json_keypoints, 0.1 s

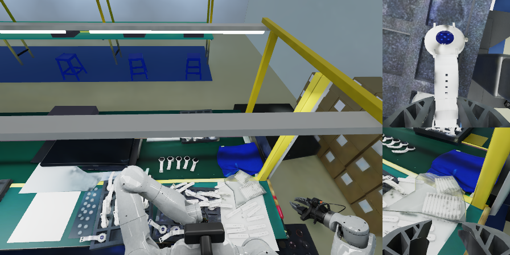R 257 -511 273, 72 39 -57, 49 -87 3, 32. L 179 8 96, -4 -12 -99, -99 -13 5, 19. Camera -82 51 1178, 71 -3 -71, -3 -100 1
{"right": {"points": [170.1, -557.6, 341.8, 244.1, -488.7, 272.3, 269.5, -533.8, 273.9]}, "left": {"points": [183.4, 22.6, 215.3, 159.7, 5.8, 97.2, 198.2, 11.1, 95.2]}}

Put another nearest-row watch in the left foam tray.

{"right": {"points": [170.1, -557.7, 341.8, 244.2, -488.8, 272.3, 269.5, -533.8, 273.9]}, "left": {"points": [191.4, 5.8, 225.7, 171.6, -32.3, 113.2, 191.1, -28.7, 110.4]}}
